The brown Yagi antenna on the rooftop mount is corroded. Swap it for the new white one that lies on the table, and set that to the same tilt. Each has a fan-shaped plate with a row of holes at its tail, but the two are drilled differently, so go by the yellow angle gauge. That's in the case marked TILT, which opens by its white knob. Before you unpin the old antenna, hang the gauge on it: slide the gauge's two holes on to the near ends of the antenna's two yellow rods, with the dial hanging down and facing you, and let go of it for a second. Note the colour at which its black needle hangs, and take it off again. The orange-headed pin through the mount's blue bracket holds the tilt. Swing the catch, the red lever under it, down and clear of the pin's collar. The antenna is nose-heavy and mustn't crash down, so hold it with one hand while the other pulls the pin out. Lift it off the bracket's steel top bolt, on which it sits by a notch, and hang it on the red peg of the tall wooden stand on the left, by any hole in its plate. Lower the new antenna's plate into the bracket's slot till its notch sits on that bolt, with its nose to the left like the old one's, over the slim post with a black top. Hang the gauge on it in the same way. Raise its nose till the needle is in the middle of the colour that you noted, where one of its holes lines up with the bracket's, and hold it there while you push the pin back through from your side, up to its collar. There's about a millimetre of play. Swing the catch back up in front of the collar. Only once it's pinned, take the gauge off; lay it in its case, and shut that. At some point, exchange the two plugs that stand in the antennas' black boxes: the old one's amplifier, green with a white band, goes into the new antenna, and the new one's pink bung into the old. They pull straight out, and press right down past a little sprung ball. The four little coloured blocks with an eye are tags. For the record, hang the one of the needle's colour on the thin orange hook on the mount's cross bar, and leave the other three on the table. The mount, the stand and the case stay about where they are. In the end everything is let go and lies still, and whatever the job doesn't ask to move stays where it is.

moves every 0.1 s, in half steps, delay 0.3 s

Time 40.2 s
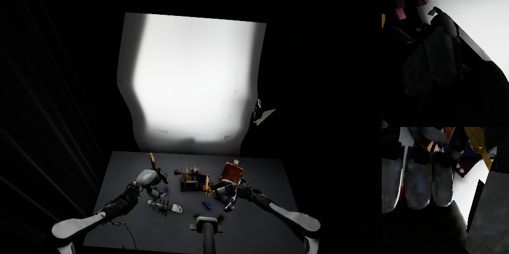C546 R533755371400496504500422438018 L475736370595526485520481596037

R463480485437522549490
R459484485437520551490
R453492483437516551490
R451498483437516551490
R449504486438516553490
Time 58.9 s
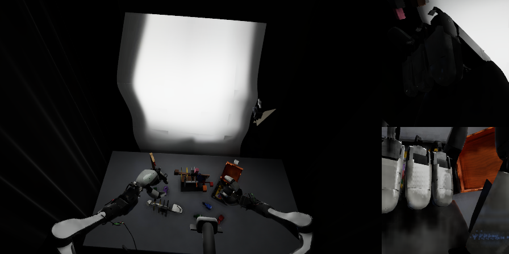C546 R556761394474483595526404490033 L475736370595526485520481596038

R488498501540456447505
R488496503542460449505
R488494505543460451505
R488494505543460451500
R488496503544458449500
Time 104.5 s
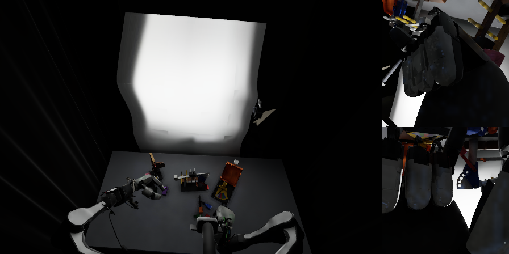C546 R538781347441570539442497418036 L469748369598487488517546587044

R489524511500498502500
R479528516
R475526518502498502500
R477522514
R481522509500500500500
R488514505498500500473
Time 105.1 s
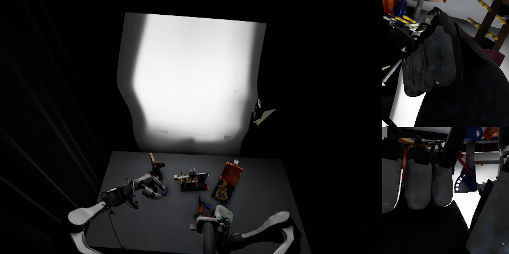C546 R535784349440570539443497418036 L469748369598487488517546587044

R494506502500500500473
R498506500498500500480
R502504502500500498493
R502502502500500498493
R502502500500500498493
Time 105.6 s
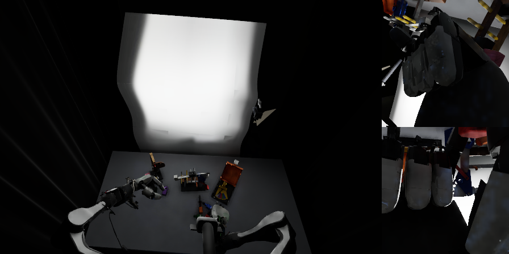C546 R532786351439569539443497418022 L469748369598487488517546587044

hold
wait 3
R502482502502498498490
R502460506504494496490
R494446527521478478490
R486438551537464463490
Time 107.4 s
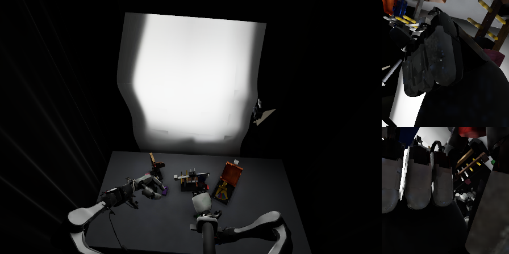C546 R521776371476586545536551422022 L469748369598487488517546587044

R480502533524452440490
R478506534526452440490
R486514533526456442490
R494518534524460442490
R502518526517472457490
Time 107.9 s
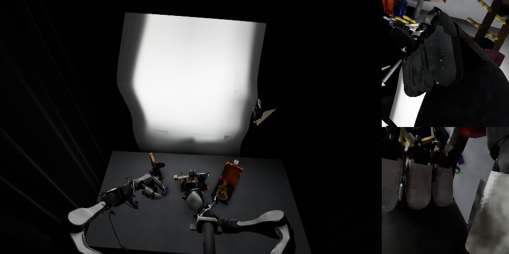C546 R518776378498583556582533453022 L469748369598487488517546587044

R503512520512482471490
R499502510507492485490
R496498504
R492496501
R494494500
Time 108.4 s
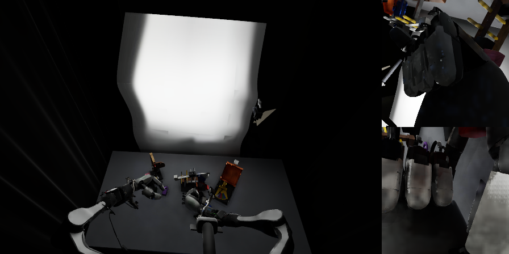C546 R518780384512571569598503480022 L469748369598487488517546587044

R494494500
R494494500
R496496500
hold
hold
hold
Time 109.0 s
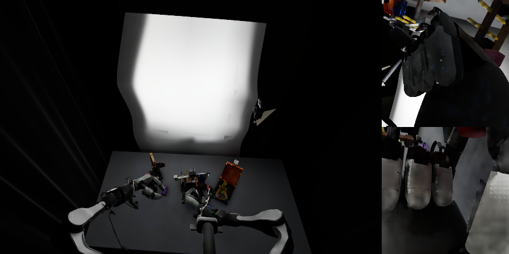C546 R518780385513570570598502480022 L469748369598487488517546587044

R498500506498498504490
R499502512496496504490
R503500516498496502490
R503500518
R503500518
R501500518
R501502516
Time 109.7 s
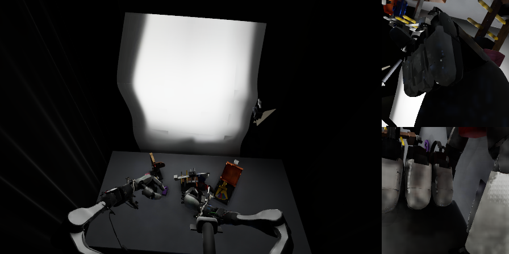C546 R516780386508573568598505483022 L469748369598487488517546587044

R499506516
R499506516
R497506516
R497504518
R499502512502500502490
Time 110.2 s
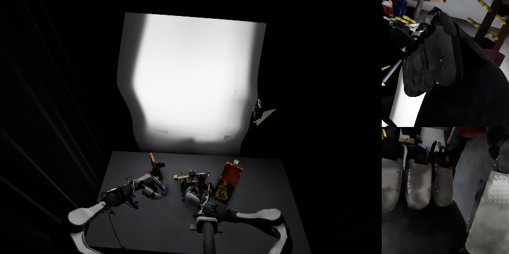C546 R517781389509573568598504483022 L469748369598487488517546587044

R498500506
hold
hold
hold
R500502498500500500518
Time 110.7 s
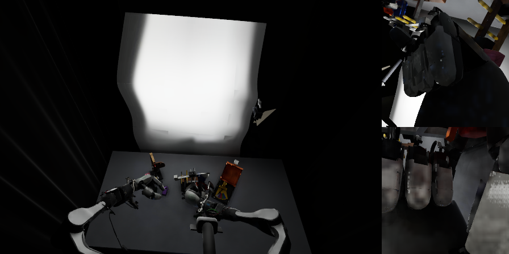C546 R517781392509572569598505482022 L469748369598487488517546587044

R500500500500500500518
R500500500500500500513
R500500500500500500509
R500502500500500500507
R500500500500500500506
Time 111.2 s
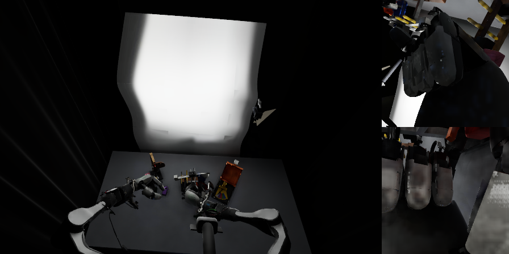C546 R517781392508572569598505483026 L469748369598487488517546587044

R500500500500500500505
R502500500500500500505
R506500475500500498505
R509498453
R518486439492494505505
R530474440489488509505
R558464468485492513505
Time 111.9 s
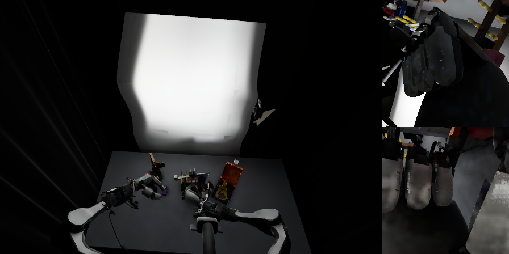C546 R517780391509570570598505483030 L469748369598487488517546587044

R575468489477498520505
R594458523476502526505
R602446547476504530505
R609452560473508518505
R609466560471508508505
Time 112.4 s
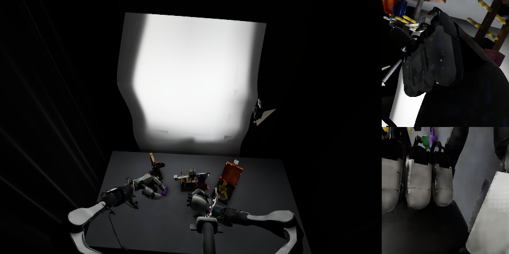C546 R523776379493583555598517488030 L469748369598487488517546587044

R609488562466512494505
R611506566461518485505
R603510569462528479505
R591510570464534478505
R554504556475532486505
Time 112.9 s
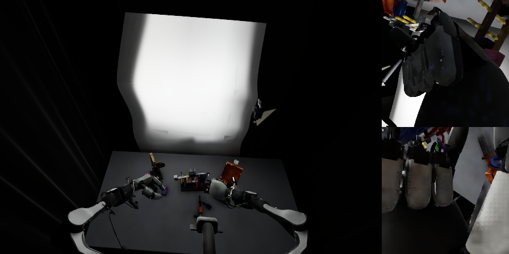C546 R546772388486596524594521474031 L469748369598487488517546587044

R525500546485526493505
R504500524494514498505
R495502510500502500505
R496500502500500500505
R498500498500500500505
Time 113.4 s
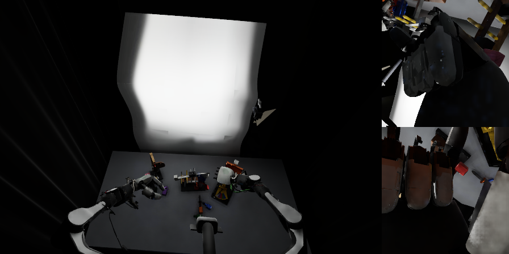C546 R563774399500600501586500448031 L469748369598487488517546587044

R500500500500500500505
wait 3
R500514500
R502528502
R502538500
R500542498
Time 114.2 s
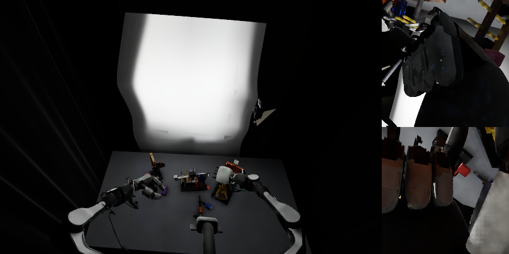C546 R562774400500600501586500448032 L469748369598487488517546587044

R496536498
R496532498
R496518498498500500475
R498510498498500498475
R498502500500500500482
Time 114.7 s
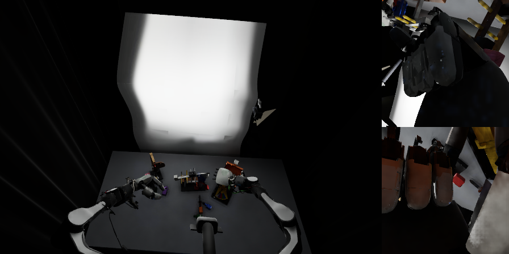C546 R562782400500600501586501448032 L469748369598487488517546587044

R500502500500500500494
R500500500500500500494
R500500500500500500494
hold
hold
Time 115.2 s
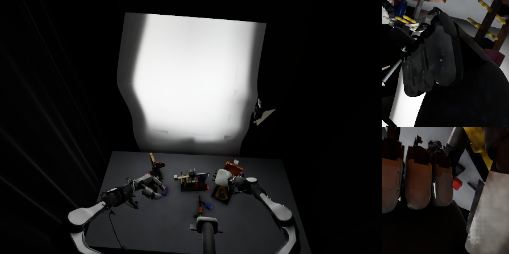C546 R562783400500600500586500448018 L469748369598487488517546587044

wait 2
R500478502
R500456502
R498440502498504504490
R500436502497508508490
R489450489484524523490
R476464478469538540490
R470474468459544547490
R469480466455544547490
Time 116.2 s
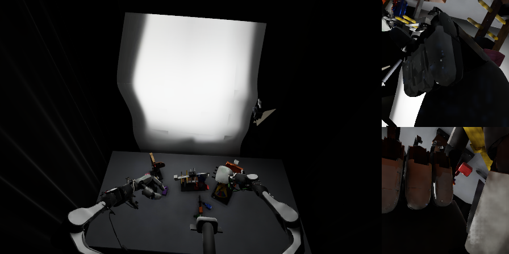C546 R560774399495600495583502444018 L469748369598487488517546587044

R469482466453544545490
R471482466453542543490
R469482466451540544490
R469482464449540546490
R469484466449538544490
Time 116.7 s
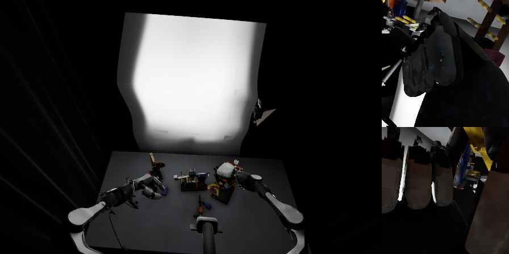C546 R551768391449581471554504416018 L469748369598487488517546587044

R469484464447536544490
R465482464445534544490
R463482465443532544490
R461482463443530544490
R461482463443528544490
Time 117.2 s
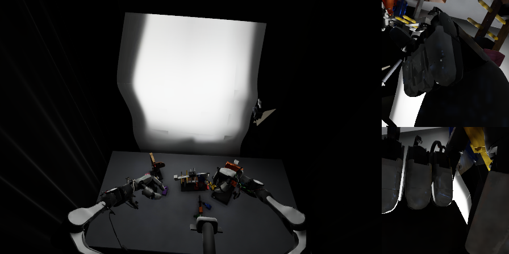C546 R542763383413536468526478406018 L469748369598487488517546587044

R463484461441526544490
R463486461441526544490
R461488461439524544490
R457486459439522546490
R459488463439520546490
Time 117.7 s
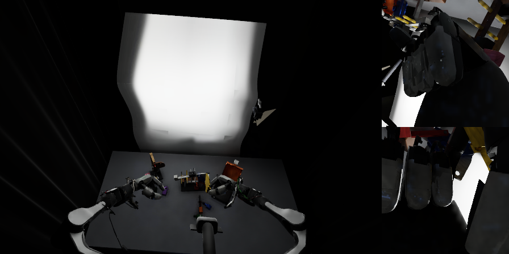C546 R532757376402484488519442421018 L469748369598487488517546587044

R460488467439520546490
R460490471439520546490
R460490475439522548490
R458492479439520548490
R457494481439520550490
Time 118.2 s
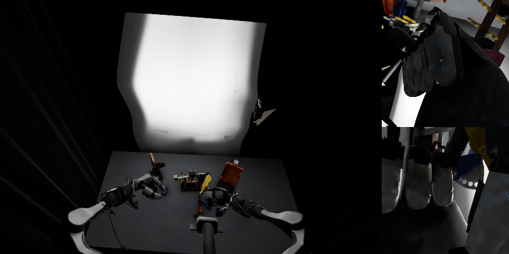C546 R524753370418450528534418453018 L469748369598487488517546587044

R457496487441520550490
R457498491439518550490
R454500495439518550490
R450498500442518552490
R444500506442516554490
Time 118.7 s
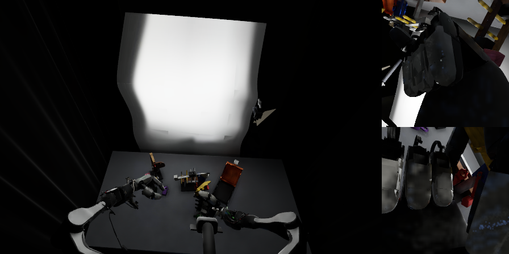C546 R517751368452448570563423486018 L469748369598487488517546587044

R439498512444516554490
R436498529447516550490
R435498539451516550490
R442492534467512538490
R456492529478508526490
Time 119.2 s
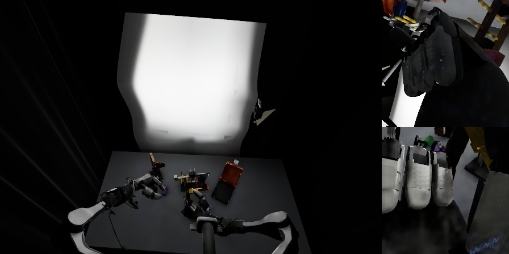C546 R507753372484479597590456505018 L469748369598487488517546587044

R475494514489502513490
R490496505
hold
hold
hold
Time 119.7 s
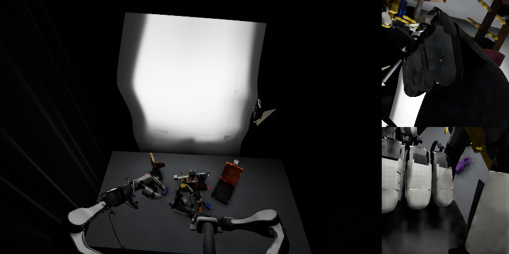C546 R497752378495500600598480505018 L469748369598487488517546587044

hold
R503498508
R505498512502500498490
R505498516
R505496514504500496490
R501496514
R497496514
R495498514500500502490
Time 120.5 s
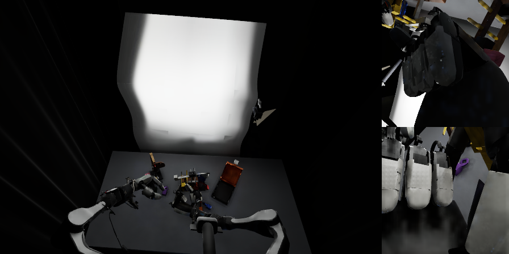C546 R498753380494500600598479505018 L469748369598487488517546587044

R495498514
R497498516
R497498518
R499498514
R499498512
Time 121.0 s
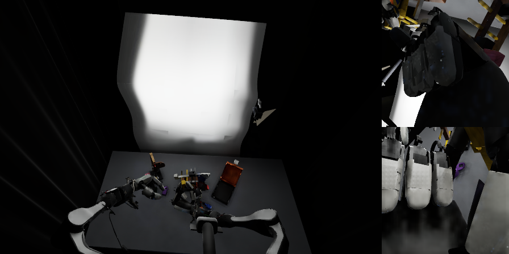C546 R498752383495499600598479505018 L469748369598487488517546587044

R499500514
R499500516
R501498510
R500498504
hold
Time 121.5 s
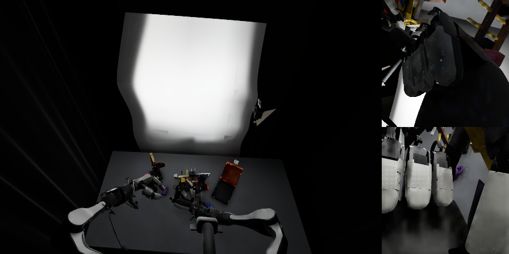C546 R497752386495499600598479505018 L469748369598487488517546587044

hold
R500500502500498500523
R500500502500500500523
R500500500500500498517
R500500500500500500511
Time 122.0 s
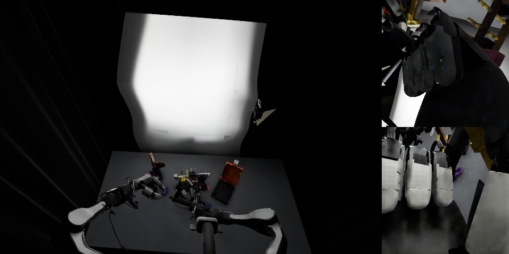C546 R497752387494499600598479505018 L469748369598487488517546587044

R500500500500500500508
R500502500500500500506
R500502498500500500506
R500500498500500500505
R502502474500500500505
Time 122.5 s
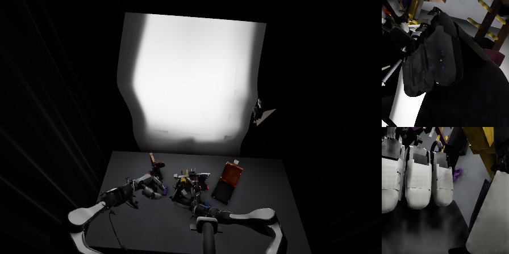C546 R497752387495499600598479505031 L469748369598487488517546587044

R506506449498500500505
R510508441511494485505
R512508447526488470505
R522506470543486455500
R529506486552484446500
R532508494558482444500
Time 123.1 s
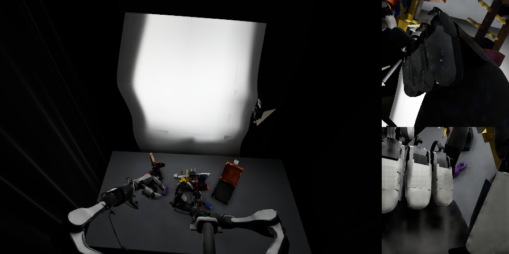C546 R497751379491491599596472506031 L469748369598487488517546587044

R532506494558480446500
R532504496560480448500
R530498498563480449500
R530498500563478449500
R532498500563478451500
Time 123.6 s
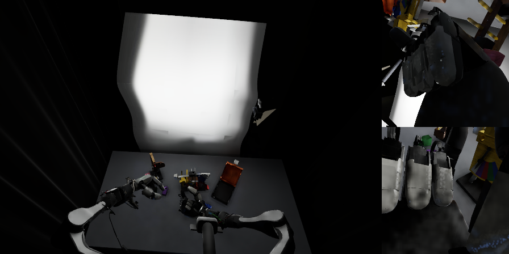C546 R501752373463456581574433497032 L469748369598487488517546587044

R532500500565478453500
R532500502565478455500
R530504500563476455500
R530506500563474455500
R530510500565472457500
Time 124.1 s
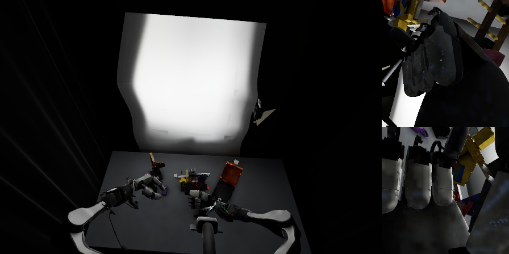C546 R506753369426444539545417466032 L469748369598487488517546587044

R530512500565472459500
R528516502565470459500
R526516500563470459500
R524518498563468461500
R522518494562464463500
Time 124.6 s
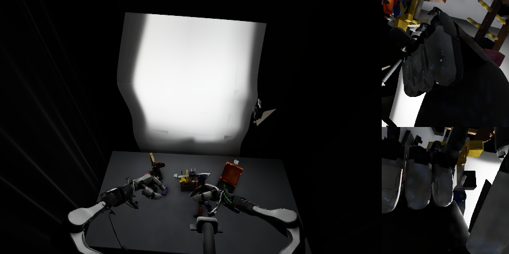C546 R512757367405470489529433432032 L469748369598487488517546587044

R520518495562462465500
R518516497564462467500
R518514497562460469500
R516514493560458470500
R514514493562456471500
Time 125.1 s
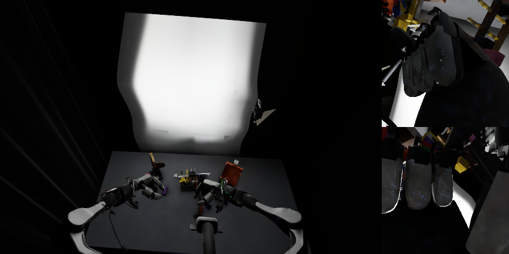C546 R518764366413520456537468413032 L469748369598487488517546587044

R512514493562454473500
R510514493560452474500
R508514493560452474500
R509518491558452476500
R513524487556450476500
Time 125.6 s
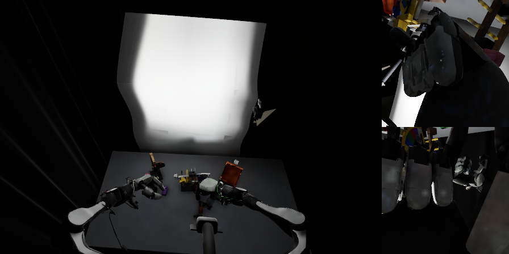C546 R522769365445568452565500424032 L469748369598487488517546587044

R515526489556450474500
R515526489556450474500
R513522489554450476500
R513522487550450476500
R511516487537464483500
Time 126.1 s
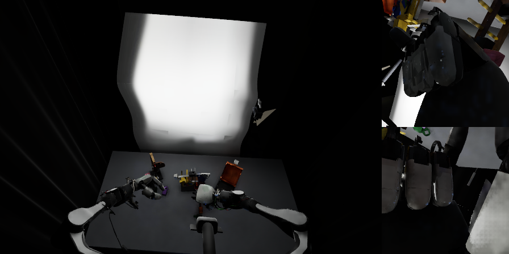C546 R526773365481597482592512464032 L469748369598487488517546587044

R507512489523476488500
R506506494512488495500
R502502496504496498500
hold
hold
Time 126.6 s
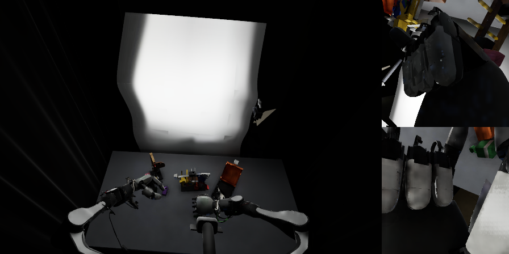C546 R528777364497599513600503498032 L469748369598487488517546587044

hold
hold
R485510489
R469520480498500502500
R466532478
R469540480
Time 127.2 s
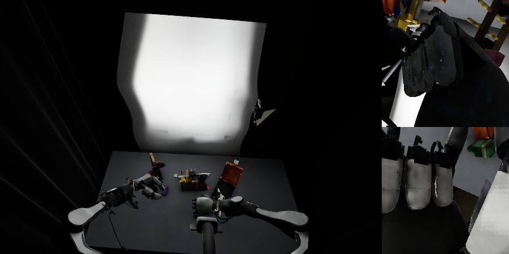C546 R528777363498599514600502499032 L469748369598487488517546587044

R481542489
R492540499
R496524500500500498475
R498512500500500500475
R498506498500500500482
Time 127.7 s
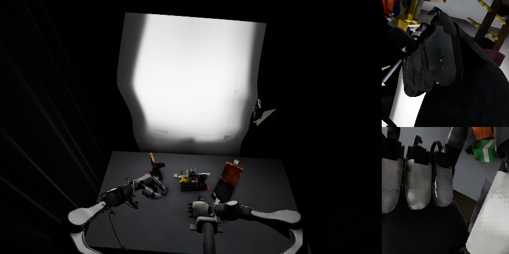C546 R522784360496599513600504499032 L469748369598487488517546587044

R498504496498500500493
R498504496498500500493
R498502498498500500493
R498502498
R498502498
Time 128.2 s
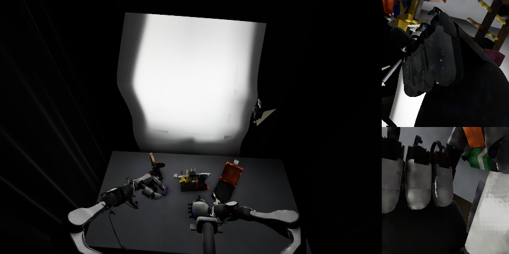C546 R523786361497599514600503499019 L469748369598487488517546587044

R498502498
R498502498
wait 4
R500480498
R498460500
R507442512501500512490
R516430529502498526490
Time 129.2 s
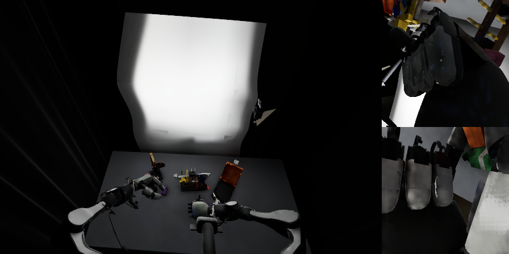C546 R522786361497599513600503499019 L469748369598487488517546587044

R533430538499500542490
R545434547500502554490
R547436545504504560490
R543442541510506559490
R529456536509506543490
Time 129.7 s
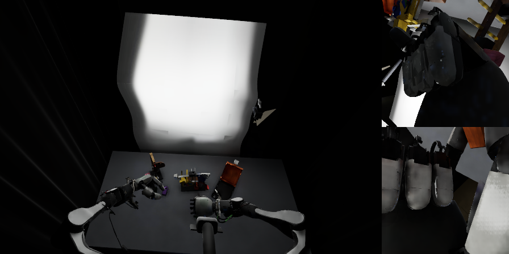C546 R522774362475597508597525501019 L469748369598487488517546587044

R516472529506506530490
R507484520505504514490
R501488510504502506490
R502492506
R504490506
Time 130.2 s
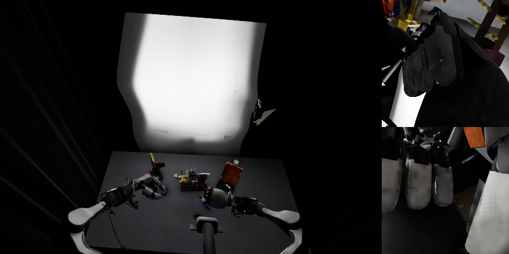C546 R529765369444581514582557498019 L469748369598487488517546587044

R504490506
R505490508
R502492506
R502494504
R502496504
